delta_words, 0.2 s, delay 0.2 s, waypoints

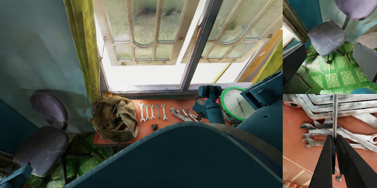R 406 841 471, 1 100 0, -73 1 68, 5. L -649 807 150, -43 68 59, 82 2 57, 72. Base. Head -33 50. Camera 874, 0 77 64, 100 0 0

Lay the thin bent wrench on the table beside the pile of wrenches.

R up 40 away 10 ccw 15 close 5 L right 0 B500500500
